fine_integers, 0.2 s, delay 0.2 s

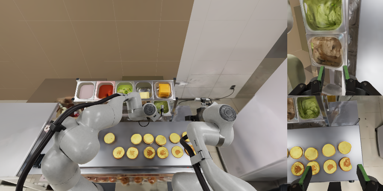R 346 -368 397, 49 1 -87, -2 -100 -2, 90. L 545 -81 237, 60 -2 -80, -80 0 -60, 42. Camera -124 -35 1116, 69 -1 -72, -1 -100 0
34616,-36806,39673,-30217,394,-7882,9027,54508,-8094,23671,-18520,18647,-6325,4190

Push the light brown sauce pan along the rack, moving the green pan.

34617,-36805,39675,-30218,394,-7882,9021,50101,-6250,27162,-18796,18914,-5835,9080
